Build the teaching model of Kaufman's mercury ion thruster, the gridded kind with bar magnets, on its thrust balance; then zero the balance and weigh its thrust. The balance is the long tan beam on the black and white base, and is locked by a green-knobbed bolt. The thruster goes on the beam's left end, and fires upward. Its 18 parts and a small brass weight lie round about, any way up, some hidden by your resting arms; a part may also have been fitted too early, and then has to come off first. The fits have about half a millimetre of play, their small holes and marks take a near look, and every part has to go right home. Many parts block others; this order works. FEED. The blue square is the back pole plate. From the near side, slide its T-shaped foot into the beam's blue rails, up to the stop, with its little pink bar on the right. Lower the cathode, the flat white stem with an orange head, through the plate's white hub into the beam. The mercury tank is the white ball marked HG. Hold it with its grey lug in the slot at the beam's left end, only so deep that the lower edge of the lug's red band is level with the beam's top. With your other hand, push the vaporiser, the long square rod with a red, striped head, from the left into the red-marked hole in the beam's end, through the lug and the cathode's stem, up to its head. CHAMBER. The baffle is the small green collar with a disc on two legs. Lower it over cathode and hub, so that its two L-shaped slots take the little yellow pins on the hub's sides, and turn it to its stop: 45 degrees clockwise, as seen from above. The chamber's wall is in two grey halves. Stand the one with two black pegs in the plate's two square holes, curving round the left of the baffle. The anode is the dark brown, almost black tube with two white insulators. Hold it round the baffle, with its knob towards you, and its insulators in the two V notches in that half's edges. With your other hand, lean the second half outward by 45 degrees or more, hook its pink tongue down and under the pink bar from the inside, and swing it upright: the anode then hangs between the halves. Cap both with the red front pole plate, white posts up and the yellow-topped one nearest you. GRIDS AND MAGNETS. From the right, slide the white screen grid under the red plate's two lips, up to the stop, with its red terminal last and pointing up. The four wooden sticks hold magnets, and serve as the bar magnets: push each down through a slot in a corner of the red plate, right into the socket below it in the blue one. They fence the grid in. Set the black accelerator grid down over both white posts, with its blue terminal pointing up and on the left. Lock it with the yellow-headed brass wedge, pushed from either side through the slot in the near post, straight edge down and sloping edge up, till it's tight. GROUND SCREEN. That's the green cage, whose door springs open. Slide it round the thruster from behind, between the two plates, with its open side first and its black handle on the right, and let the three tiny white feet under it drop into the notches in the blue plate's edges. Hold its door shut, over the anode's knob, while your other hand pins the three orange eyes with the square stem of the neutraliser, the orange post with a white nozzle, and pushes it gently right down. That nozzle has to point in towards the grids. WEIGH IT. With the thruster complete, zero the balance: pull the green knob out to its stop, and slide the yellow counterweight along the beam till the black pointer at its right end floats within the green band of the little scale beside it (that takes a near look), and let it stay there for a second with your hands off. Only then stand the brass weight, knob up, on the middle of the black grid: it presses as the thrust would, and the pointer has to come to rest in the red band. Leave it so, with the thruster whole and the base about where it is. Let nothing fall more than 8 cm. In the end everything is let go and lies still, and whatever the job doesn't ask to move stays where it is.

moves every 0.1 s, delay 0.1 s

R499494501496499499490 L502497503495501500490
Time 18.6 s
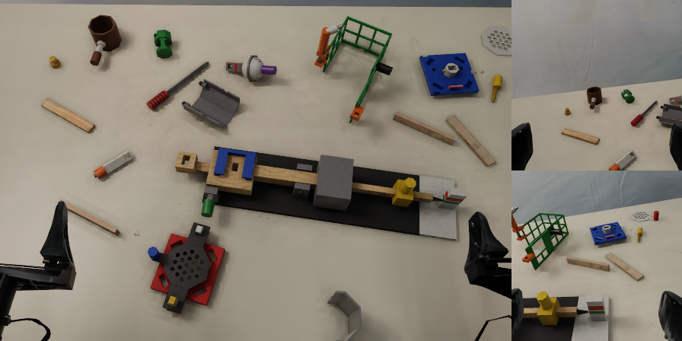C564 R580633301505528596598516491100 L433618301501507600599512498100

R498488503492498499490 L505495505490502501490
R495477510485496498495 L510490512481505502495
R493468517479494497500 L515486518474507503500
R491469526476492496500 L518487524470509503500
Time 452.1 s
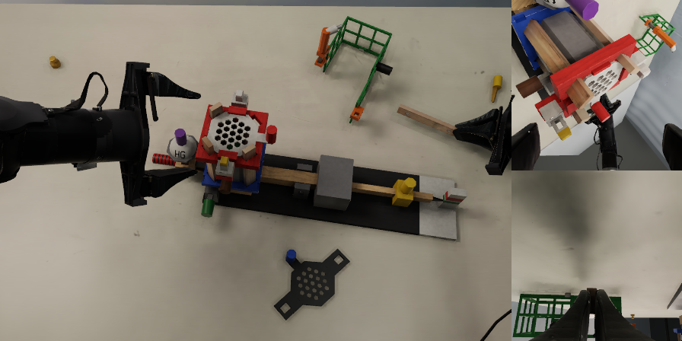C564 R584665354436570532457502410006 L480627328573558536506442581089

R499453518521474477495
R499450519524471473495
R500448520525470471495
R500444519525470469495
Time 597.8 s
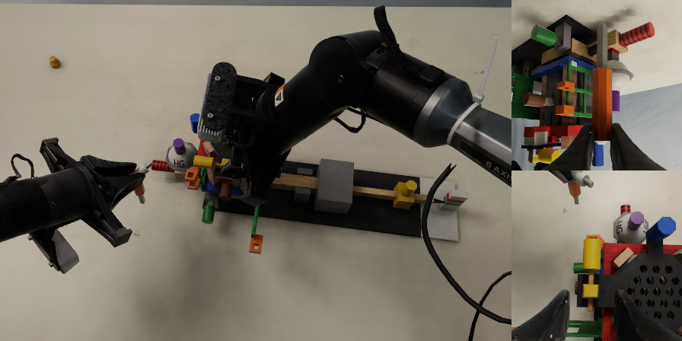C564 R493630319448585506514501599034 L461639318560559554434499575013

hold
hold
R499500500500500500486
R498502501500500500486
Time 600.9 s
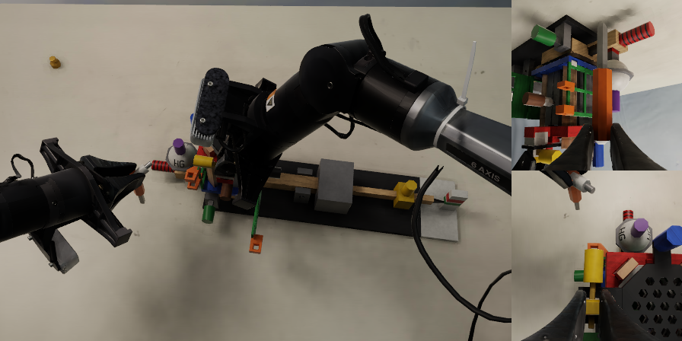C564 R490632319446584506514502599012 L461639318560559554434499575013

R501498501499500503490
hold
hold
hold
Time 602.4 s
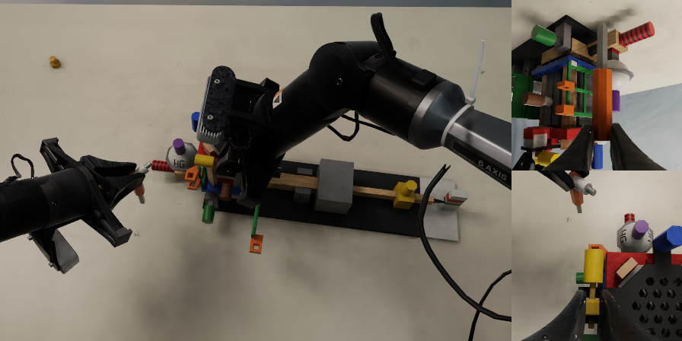C564 R490632319443582505514504599012 L461639318560559554434499575013

R498501498
R498501499
R498501499
R498501499
R498501499
R498501499
hold
hold
hold
hold
R499501499
R499501499
R499501498
R499501498
R499501499
R499501499
R499501499
R499501499
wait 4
R500501499500499499490
R500502499
R500502499501500498490
R500502499
R500503500501500498490
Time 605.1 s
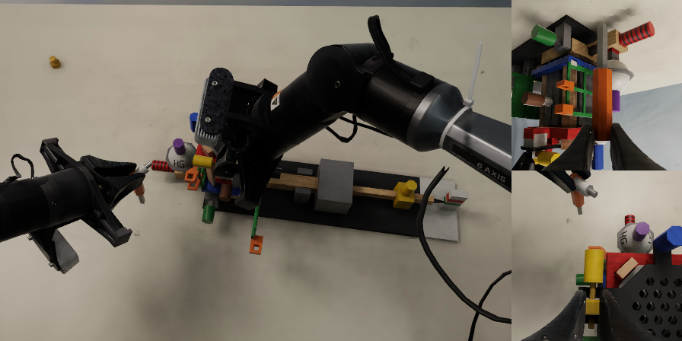C564 R490632319443582505513503599012 L461639318560559554434499575013

R500502500501500498490
R500502500
R500503500501500498490
R500503500
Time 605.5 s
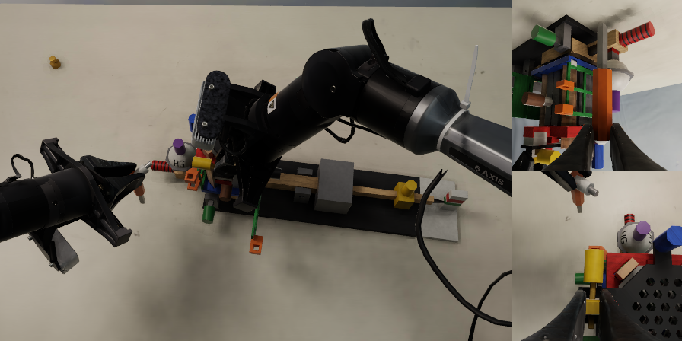C564 R490633319445583506513501599012 L461639318560559554434499575013

R501503500501500498490
R501503500
R501503501501500498490
R501503501
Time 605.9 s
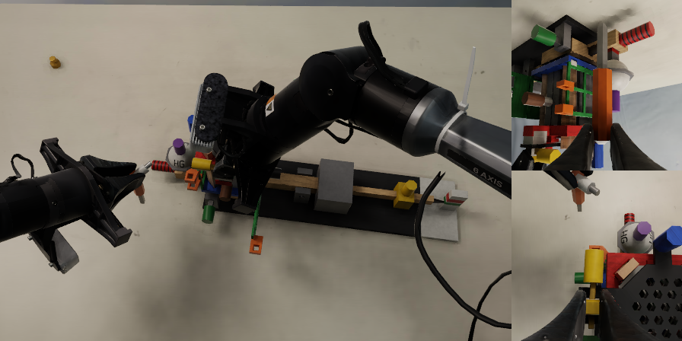C564 R490633318445584507512500599012 L461639318560559554434499575013

R501503501
R501502501
R501502501
R501502501
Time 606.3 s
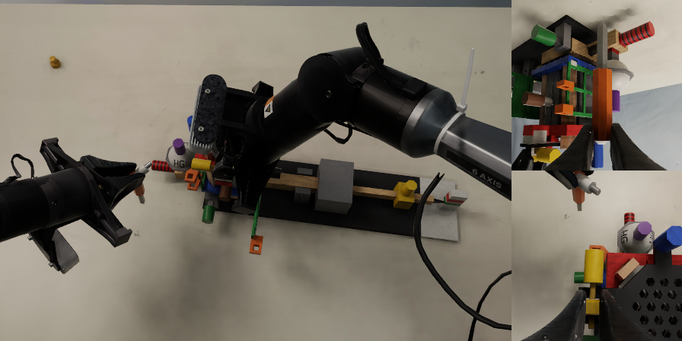C564 R489633318446584507512499599012 L461639318560559554434499575013

R501502501
R501502501
R501501501
hold
hold
R501501501
R502502502
R502502502
R502502502
R502502502
R502502502
R502502501
R501502501
R501502501
R501502500
R501502500
R501502500
hold
R500502500
R500502500
R501502500
R501502500
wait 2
R501501500
R501500500
hold
R501499500
R500498499
R500498499
R501498499
R502497500
R502497500
R502497500
R502497500
R503497500
R503497500
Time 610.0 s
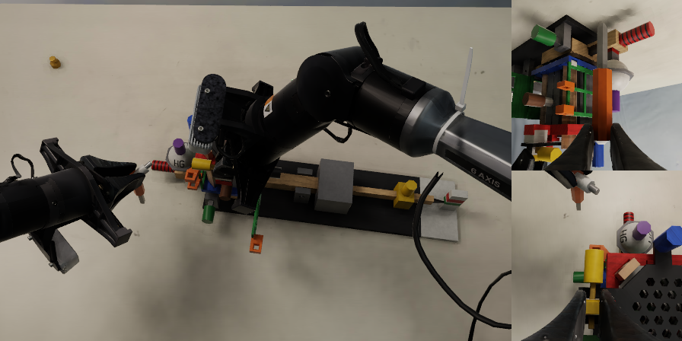C564 R490633319446584507512499599012 L461639318560559554434499575013

R503497500
R502497500
R502497500
R502497500
R502497501
R502497501
R501497501
R501497501
R501497501
R501498501
R500498501
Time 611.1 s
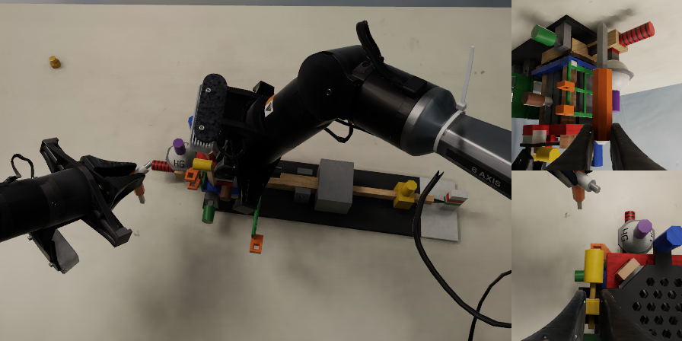C564 R490633319446584507512500599012 L461639318560559554434499575013

R500498501
R500498501
R500498501
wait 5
R500499500
R500500500
R500501500
hold
R500502500
R501503500
R501504500
R501504500
R501505500
R501505500
R501505500
R501505500
R500505500
R501505500
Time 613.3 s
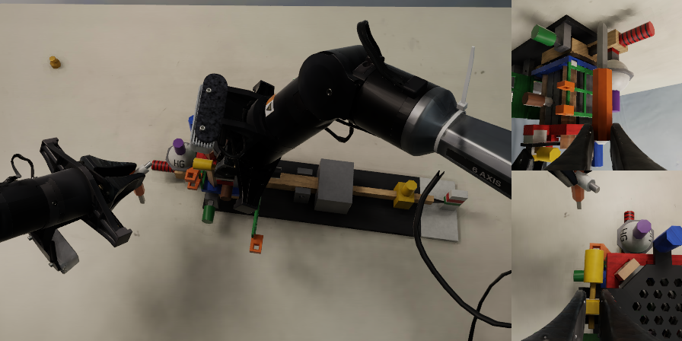C564 R490633319446584507512499599012 L461639318560559554434499575013

R501505499
R501505500
R501504500
R500504500
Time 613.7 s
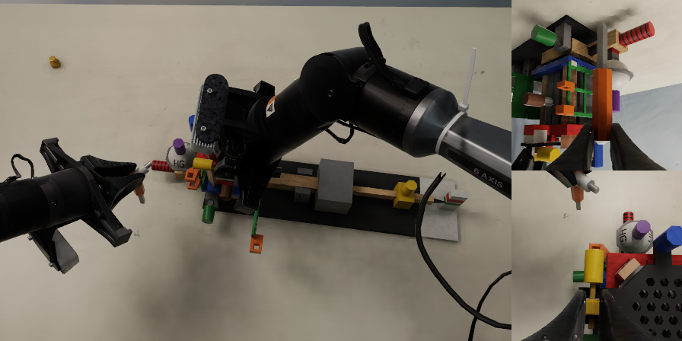C564 R490633319446584508512499599012 L461639318560559554434499575013

R500504500
R501504500
R500503500
R500503500
R500503500
R500503500
R500503500
R500503499
R500502500
R500502500
R500502500
R500502500
R500502500
R500501500
R500501500
R500500500
R500499500
R501498500
R500497499
R500496499499500501490
R501496499
R501496500
R501496500
R502495500
R502495500
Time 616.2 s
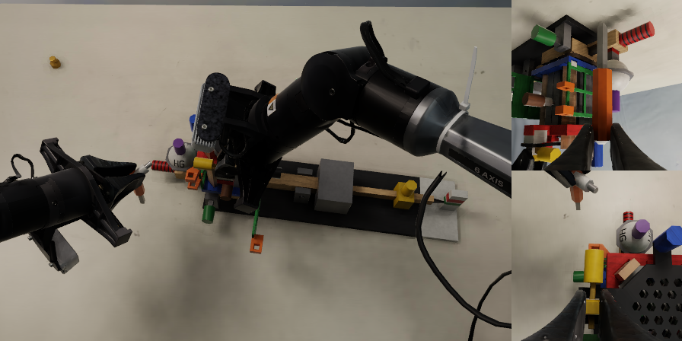C564 R490633319445583507513500599012 L461639318560559554434499575013

R502496500499500501490
R502496500499499502490
R502496500
R502496500499499502490
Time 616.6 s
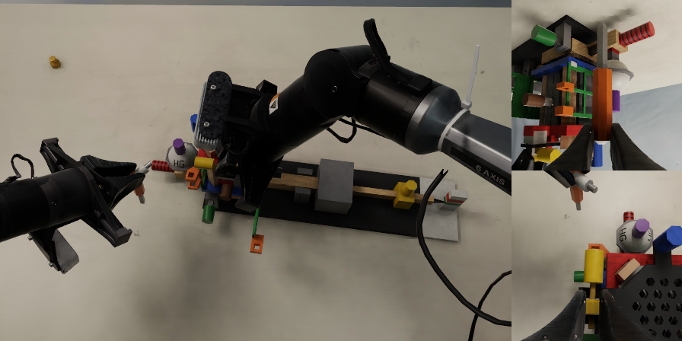C564 R490633319445583506513501599012 L461639318560559554434499575013

R502496500499500502490
R501497500499500503490
R501498499
R501498499500500503490
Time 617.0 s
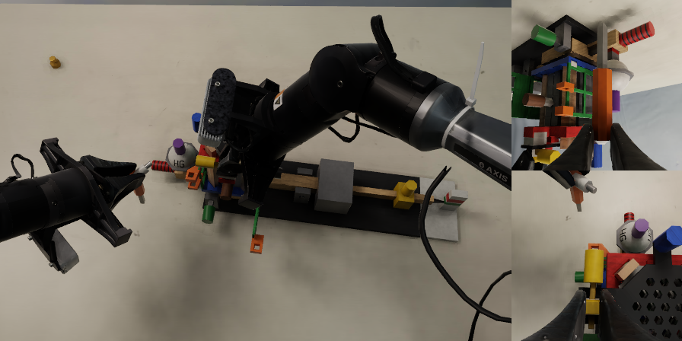C564 R491632319443582505512503599012 L461639318560559554434499575013

R501499499
hold
R499500500499500502490
hold
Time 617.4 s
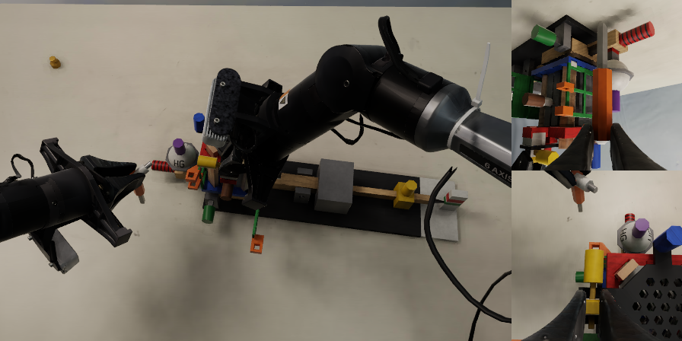C564 R491632319442581505512503599012 L461639318560559554434499575013

hold
hold
hold
R499500499
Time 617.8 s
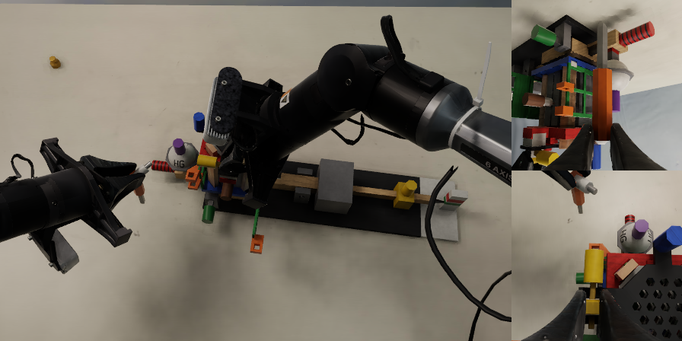C564 R491632319441581504512504599012 L461639318560559554434499575013

R499500498
R499499498501500500490
R499499498
R499499498
R499498497502500500490
R499499497
R499499496503499500490
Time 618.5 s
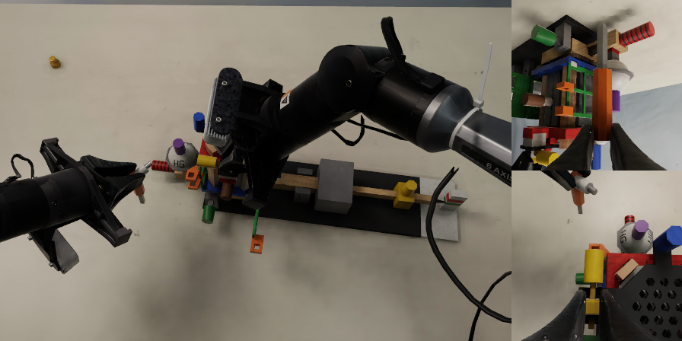C564 R491632319441580505512503599012 L461639318560559554434499575013

R499499496503499500490
R499499495503499501490
R499499495
R499499495
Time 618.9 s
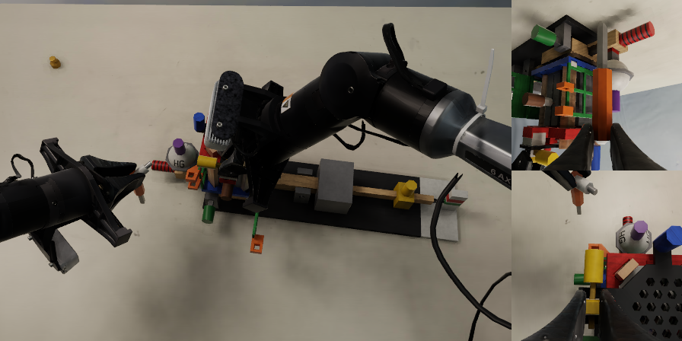C564 R491632319440580507512500599012 L461639318560559554434499575013

R499499496
R499499496
R498499496
R498499496
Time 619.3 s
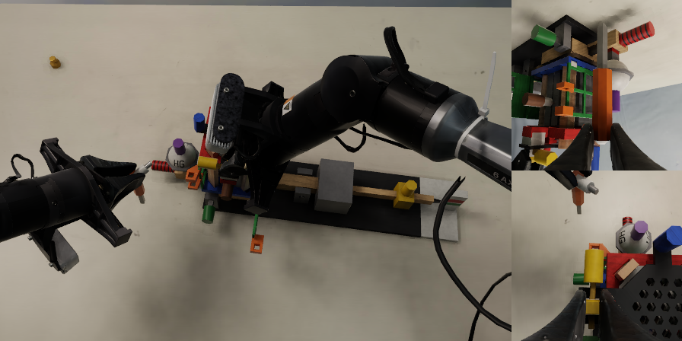C564 R491633319440580508512499599012 L461639318560559554434499575013

R499499496
R499499498
R499498498
R499499498
R499499498
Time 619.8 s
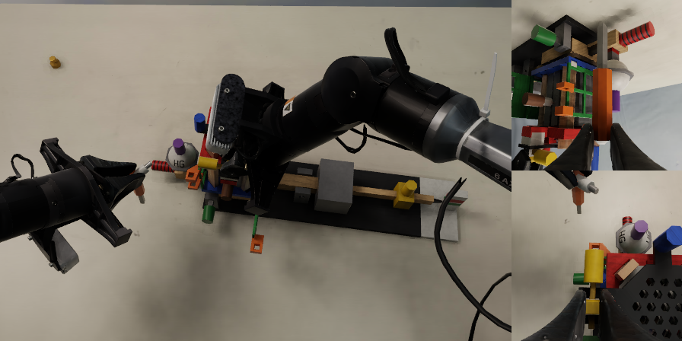C564 R491633319440580508512499599012 L461639318560559554434499575013

R500499499
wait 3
R500499501
R499499501500500499490
R498499501
R498499501
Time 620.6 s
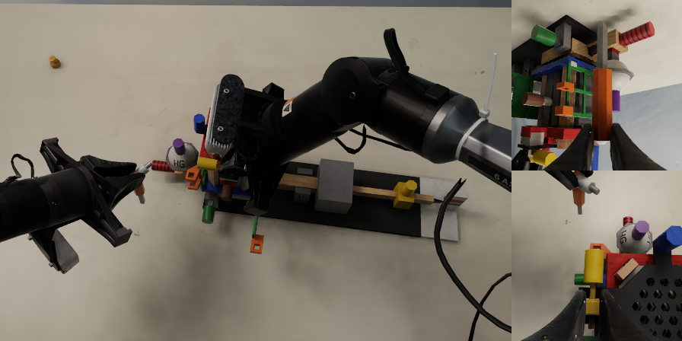C564 R491633318440580508513500599012 L461639318560559554434499575013

R497500501501499498490
R496500501
R496500502500499498490
R496500502
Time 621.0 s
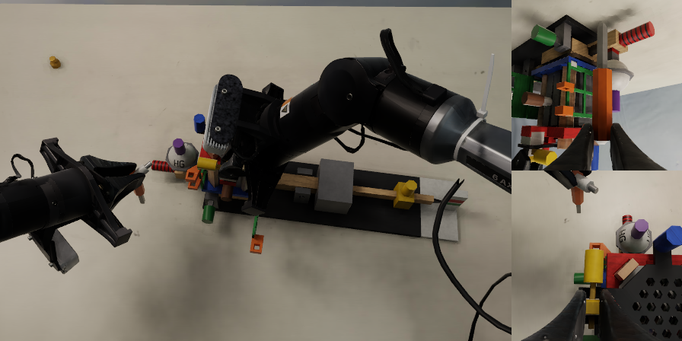C564 R491633318441580508514500599012 L461639318560559554434499575013

R496500501
R496500501500499498490
R496500501
R496500501
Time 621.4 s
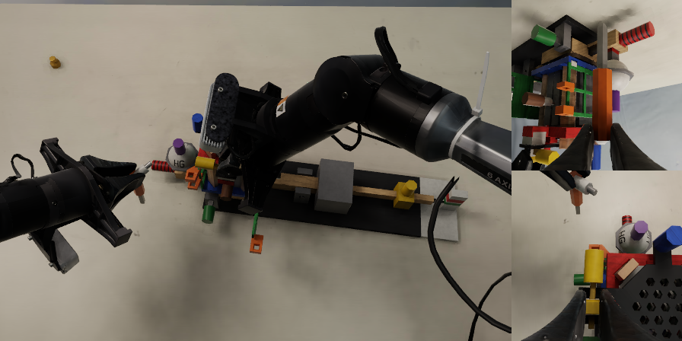C564 R491633319442581508514500599012 L461639318560559554434499575013

R497500501
R497500501
R497500501
R497500501
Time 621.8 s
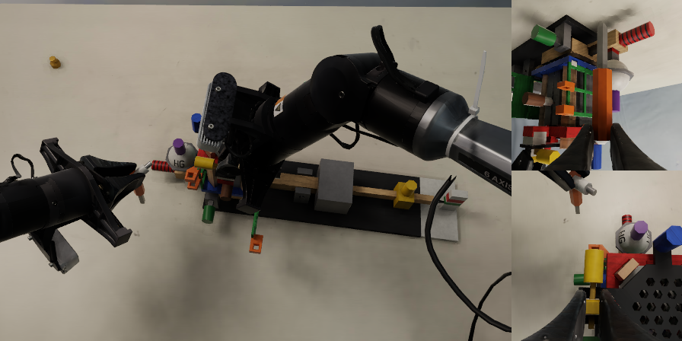C564 R490633319442581508514500599012 L461639318560559554434499575013

R497500500
hold
hold
hold
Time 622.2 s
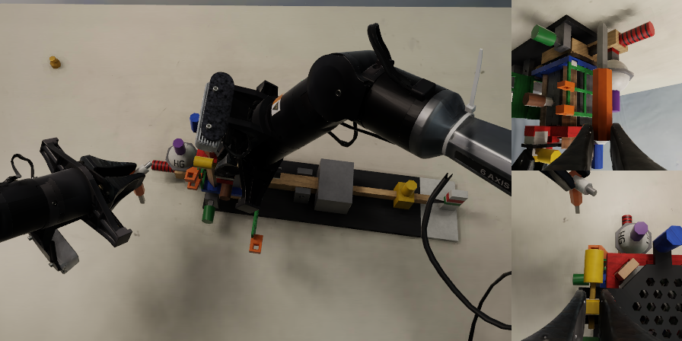C564 R490633319443582508513500599012 L461639318560559554434499575013

hold
hold
R500500500
R500500501
R501500501
R501500500
R501500499
R500501498500500499490
R500501498
R501501498
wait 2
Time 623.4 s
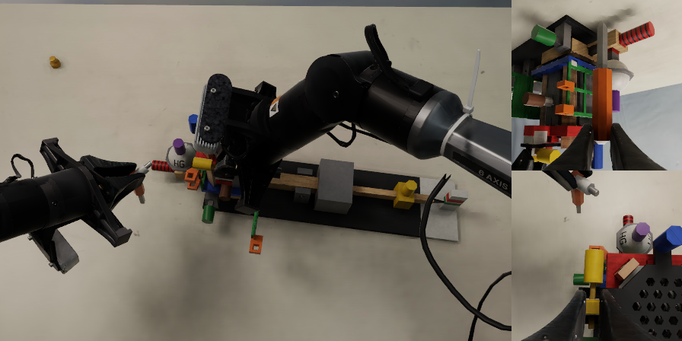C564 R490633319444582508512499599012 L461639318560559554434499575013

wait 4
R501499500
R502499501
R502498501
R501497501
R501497501
R502496501499501501490
R502496501
R503496501
R503496501500500502490
R504496501
R504496501
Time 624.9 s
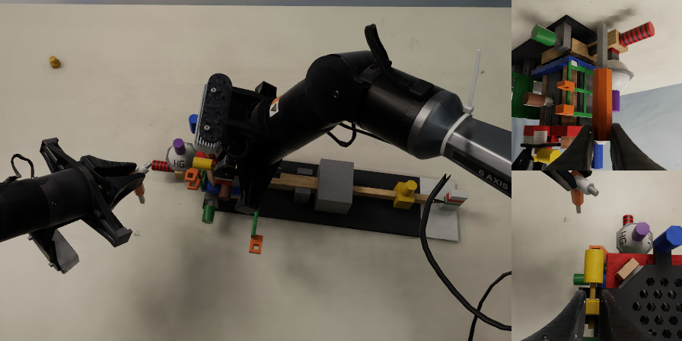C564 R490633319443582508513500599012 L461639318560559554434499575013

R504496501
R504497501
R504497501
R502497500
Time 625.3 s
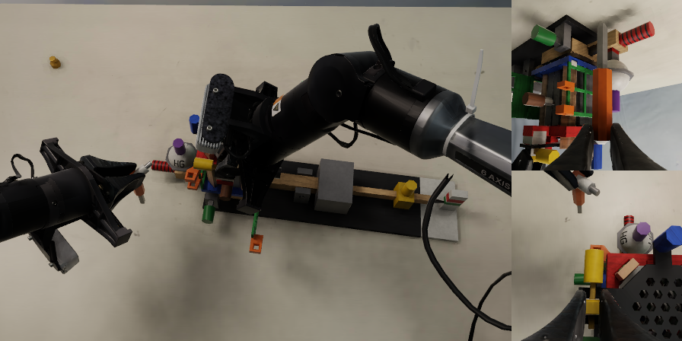C564 R490633318443582507512500599012 L461639318560559554434499575013

R502497501
R501496502
R500496501
R500496501
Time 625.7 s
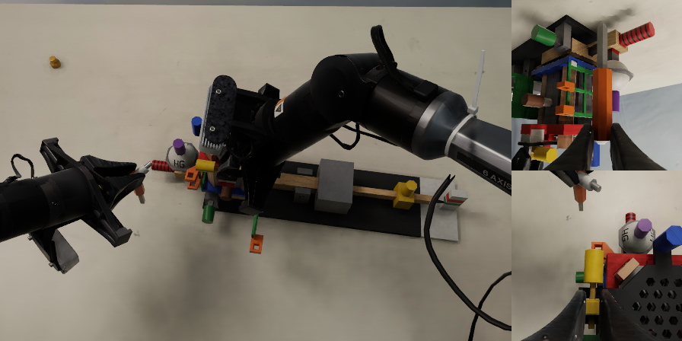C564 R491633318443582506512501599012 L461639318560559554434499575013

R500495502
R499495502
R500496502
R499496501
R499496502
R499497502
R499497502
R499498501
R499498500
R499499500
R499500500
R498501500500499499490
R498501500
R498502500
R498503501501499498490
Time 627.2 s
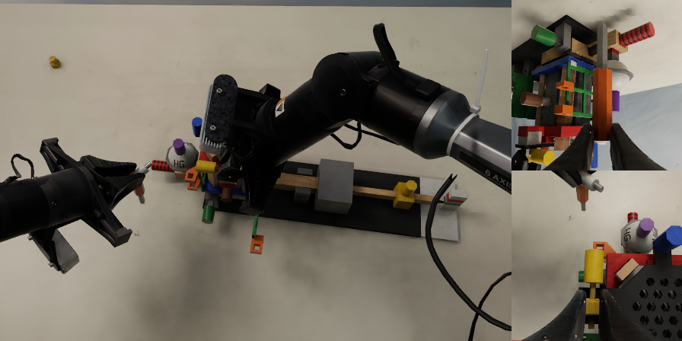C564 R491633318443582506512502599012 L461639318560559554434499575013

R498504501
R498504501
R497505501
R497506502501499498490
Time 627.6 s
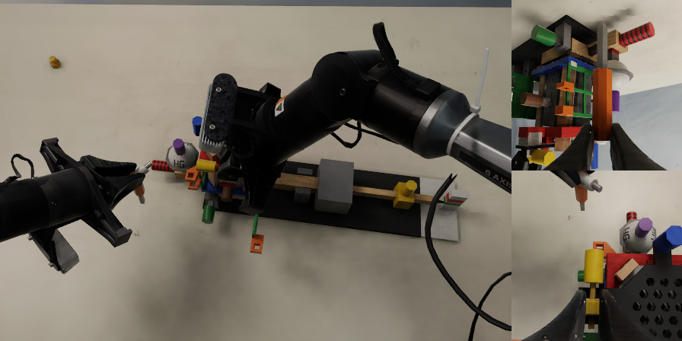C564 R491632318443582506513502599012 L461639318560559554434499575013

R497506502501499497490
R497506502501499497490
R497506501
R498506501
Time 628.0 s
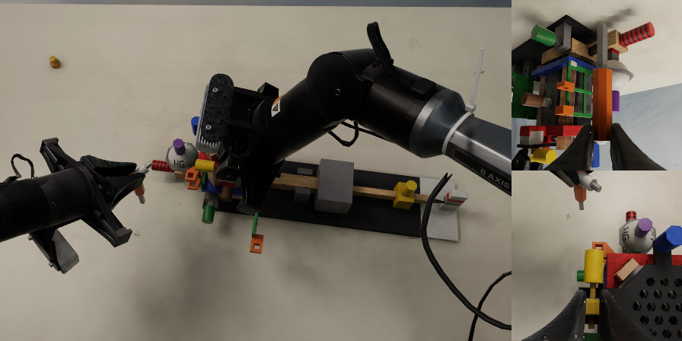C564 R491633318445583506513501599012 L461639318560559554434499575013

R498505501
R498505502
R498505502
R499504501
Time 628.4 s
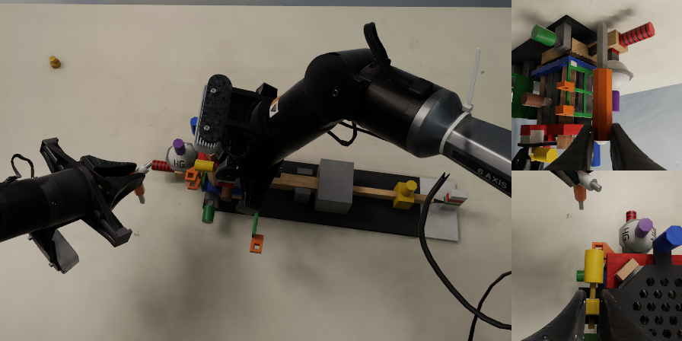C564 R490633318445583506513501599012 L461639318560559554434499575013

R499503500
R499502500
hold
hold
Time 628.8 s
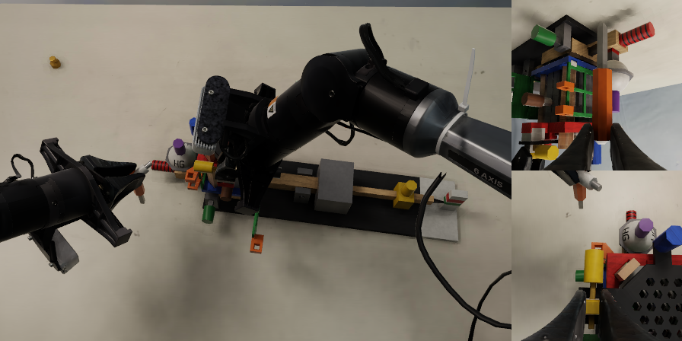C564 R490634318446584506512500599012 L461639318560559554434499575013

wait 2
R500501500500501500514
R500501500500501500511
R500501500500500500507
hold
R501501501
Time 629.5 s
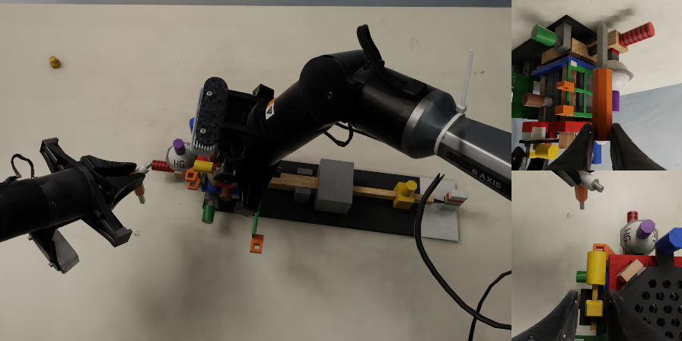C564 R490634318446584506512500599022 L461639318560559554434499575013

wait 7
R503496501
R506493501
R509487500
R511482499
R511480498
R510480498
R507484499
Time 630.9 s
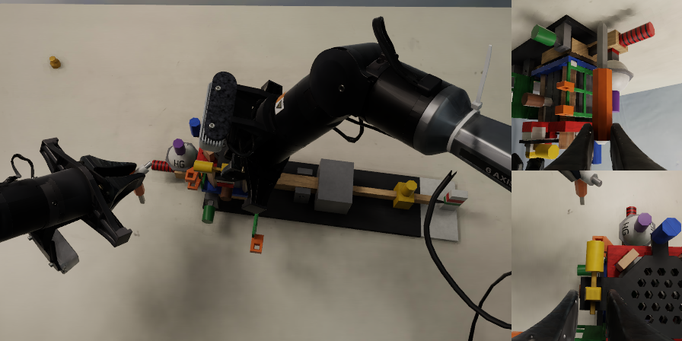C564 R493631318446584506512501599022 L461639318560559554434499575013

R504488500
R502491500
R502492500
R502492500
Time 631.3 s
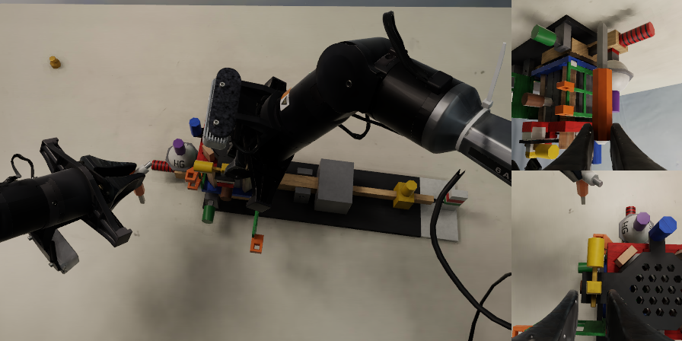C564 R493630318446584506512501599022 L461639318560559554434499575013

R502492500
R502493501
R501496501
R501498500
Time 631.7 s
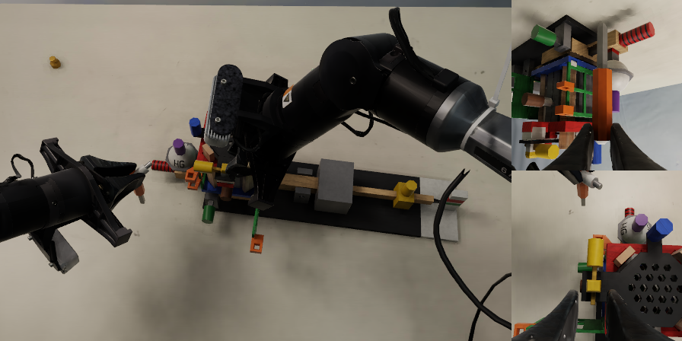C564 R494628318446584506511500599022 L461639318560559554434499575013

hold
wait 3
R500501500500504500506
R500501500500506499506
R502501502500511499500
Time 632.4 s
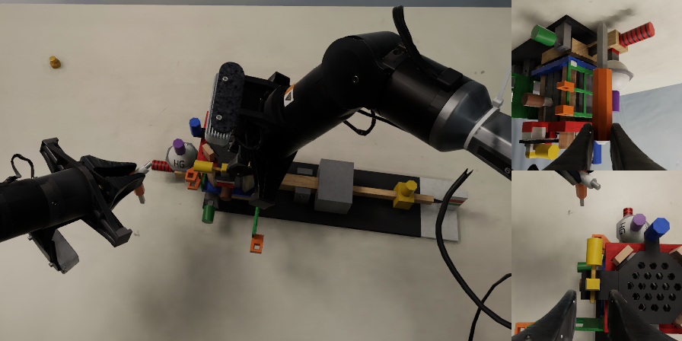C564 R494628318446584507513500599026 L461639318560559554434499575013

R503503503500515500500
R503503503500518500500
R503503504501518500500
R502503504501518500500
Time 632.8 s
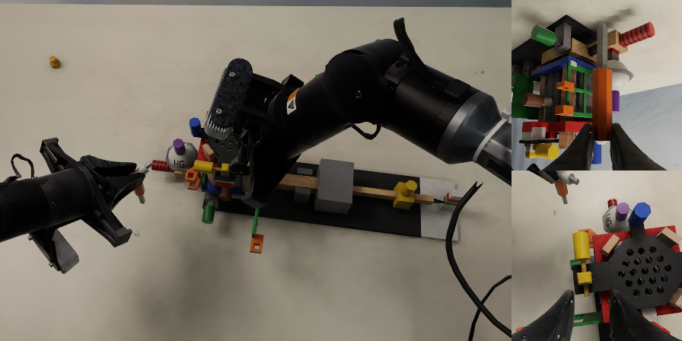C564 R496628319449585516530500595027 L461639318560559554434499575013

R503502504501517500500
R503502504500517500500
R503502504500516501500
R502502504501516501500
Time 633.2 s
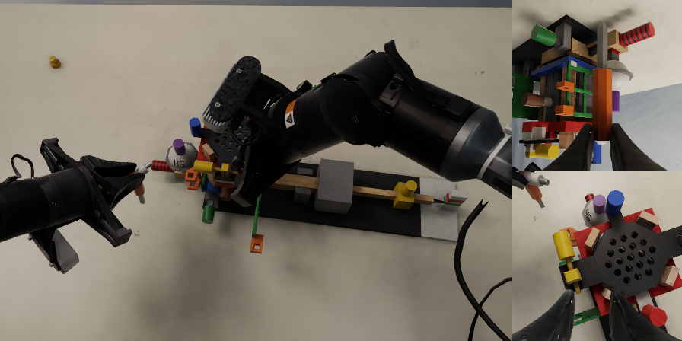C564 R497628320454585525548500588027 L461639318560559554434499575013

R502503503501515501500
R502502503501515500500
R502502503501515500500
R502502503501515500500
